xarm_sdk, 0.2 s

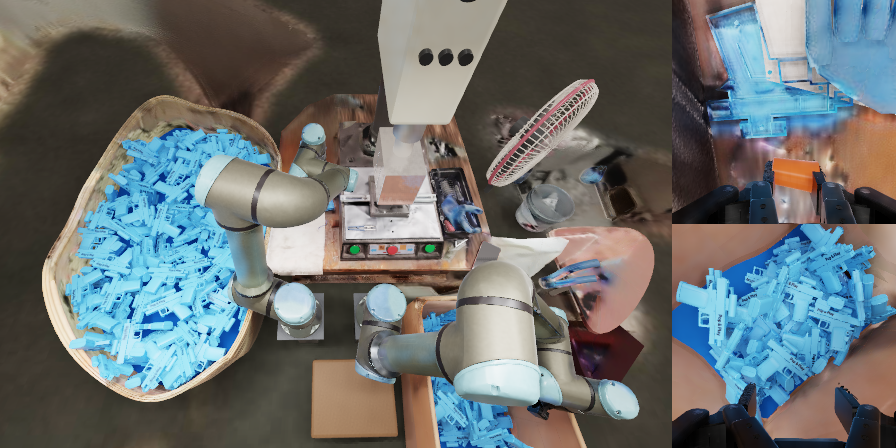R -244 -601 33, 0 0 -100, 75 -66 0, 67. L 570 82 70, 21 -1 -98, 5 100 0, 30. Camera -191 32 1082, 46 -2 -89, -1 -100 2
right.set_servo_cartesian([-244.1, -600.9, 32.5, 180.0, -0.1, 49.0])
right.set_gripper_position(648)
left.set_servo_cartesian([570.4, 81.9, 70.2, 179.8, 12.1, 176.9])
left.set_gripper_position(291)

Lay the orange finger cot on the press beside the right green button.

right.set_servo_cartesian([-244.1, -601.1, 32.6, 180.0, -0.1, 49.1])
left.set_servo_cartesian([529.7, 77.6, 105.0, 179.8, 11.9, 175.0])
left.set_gripper_position(2)
